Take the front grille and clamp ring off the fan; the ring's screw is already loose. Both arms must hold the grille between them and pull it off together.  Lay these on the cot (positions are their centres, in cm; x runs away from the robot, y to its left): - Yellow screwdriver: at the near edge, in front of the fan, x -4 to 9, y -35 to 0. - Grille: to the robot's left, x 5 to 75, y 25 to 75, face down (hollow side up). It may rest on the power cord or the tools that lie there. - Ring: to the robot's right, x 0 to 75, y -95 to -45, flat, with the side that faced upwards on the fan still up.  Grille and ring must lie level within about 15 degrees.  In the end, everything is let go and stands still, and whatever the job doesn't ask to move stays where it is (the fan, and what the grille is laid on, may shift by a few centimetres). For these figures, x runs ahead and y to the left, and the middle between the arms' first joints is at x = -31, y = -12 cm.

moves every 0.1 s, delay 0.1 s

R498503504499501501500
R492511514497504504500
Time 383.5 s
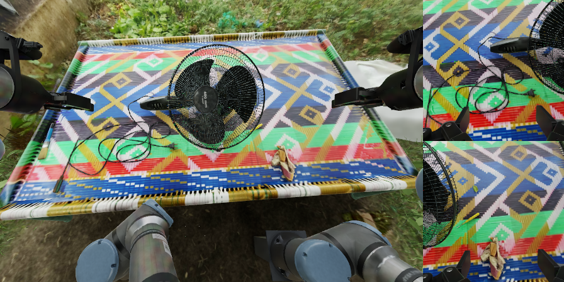C562 R594589323501587550600499499088 L410593321499588548600501499088

R483525530494508509500
R473543548491513515500
R465562564487519521500
R460583577483524526500
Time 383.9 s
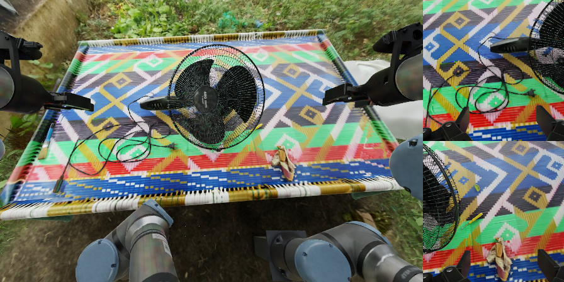C562 R591594329498589546600505494088 L410593321499588548600501499088

R459604584479529529500
R469586565483523523500
R471598564481526524500
R474609561480528525500
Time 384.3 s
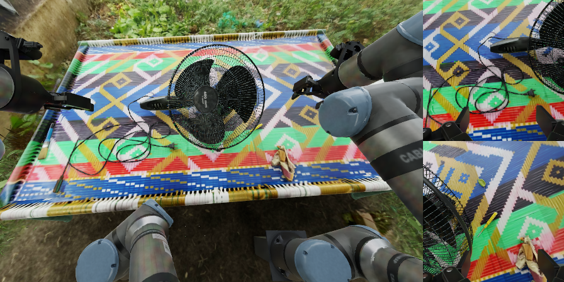C562 R581615347487593533593523472088 L410593321499588548600501499088

R481589547483523520500
R483601545481526522500
R486607540480527523500
R488614536478528523500
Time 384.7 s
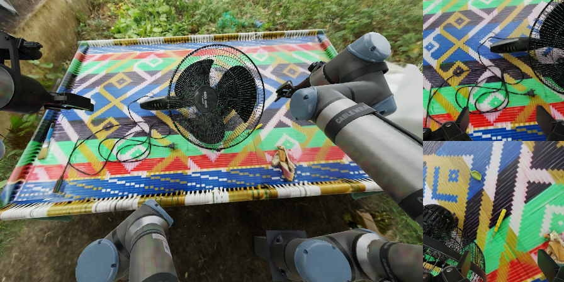C562 R576638360475594523579533449088 L410593321499588548600501499088

R490613530478528522500
R493600522480524519500
R495577514485519515500
R497551507490512510500
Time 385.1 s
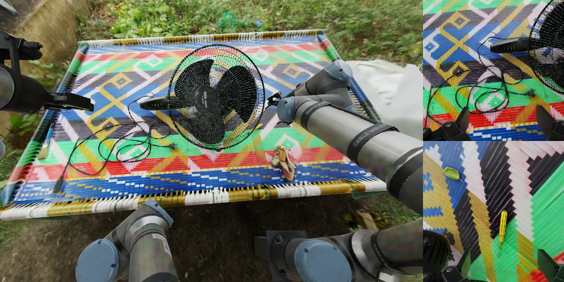C562 R573664368463592513559534427088 L410593321499588548600501499088

R499530503494507506500
R500515501497504503500
R500508500
R500504500
